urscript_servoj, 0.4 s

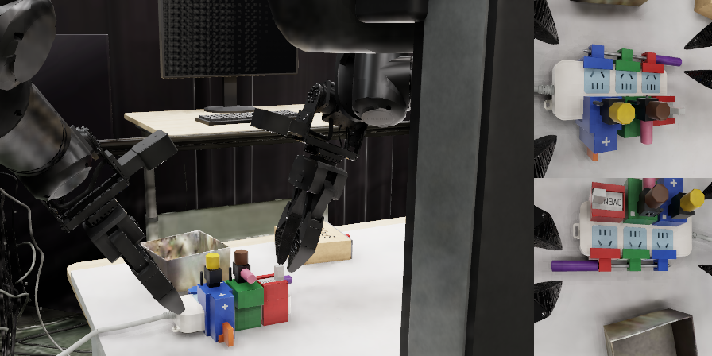R joints -7 -24 51 -107 38 48 63, 276 -24 54, 1 36 -93, 100 -3 0, 33. L joints 17 36 -15 -99 -24 2 -61, 233 168 37, -1 -58 -82, -100 3 0, 92. Camera -599 405 400, 89 -40 -21, -41 -91 0
servoj([-0.1197, -0.4119, 0.8823, -1.8600, 0.6703, 0.8384, 1.0918]) # right
rq_move(164) # right
servoj([0.2994, 0.6240, -0.2668, -1.7224, -0.4237, 0.0327, -1.0716]) # left
rq_move(0) # left

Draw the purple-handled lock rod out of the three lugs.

servoj([-0.1227, -0.3728, 0.8862, -1.7671, 0.6533, 0.7877, 1.0384]) # right
rq_move(166) # right
servoj([0.2516, 0.5757, -0.3230, -1.6353, -0.4585, 0.0118, -1.0352]) # left
